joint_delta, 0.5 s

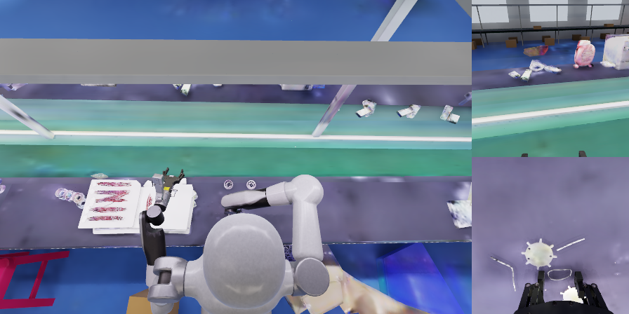R joints 92 8 -123 -97 1 9 57, 289 18 13, 1 -1 -100, 14 99 -1, 41. L joints 14 19 -20 -125 -20 41 -16, 467 321 228, 95 -13 -28, -13 -99 0, 69. Camera 54 23 1224, 45 -2 -89, 0 -100 2

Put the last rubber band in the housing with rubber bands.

R495503501503496498499493
